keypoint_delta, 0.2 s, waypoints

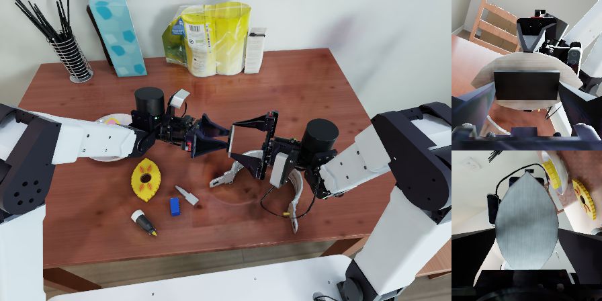R 23 464 374, -96 1 28, -12 89 -45, 76. L -2 464 379, 99 7 -14, -9 -47 -88, 72. Camera 623, 0 80 60, 100 0 0

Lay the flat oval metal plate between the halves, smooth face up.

R500500500495536482505463519 L500500500499494489501506511
